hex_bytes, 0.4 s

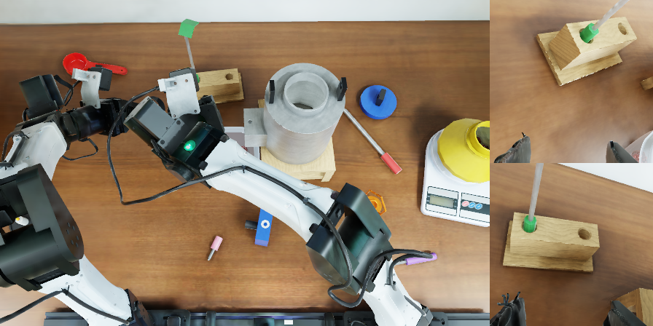R -94 706 384, 9 56 82, 96 -28 9, 33. L -245 773 411, 61 55 57, 78 -53 -33, 42. Camera 898, -1 94 35, 100 1 0

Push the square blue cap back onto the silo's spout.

6A6B875187C76987EBA485AABE27C260F6E8B9923E
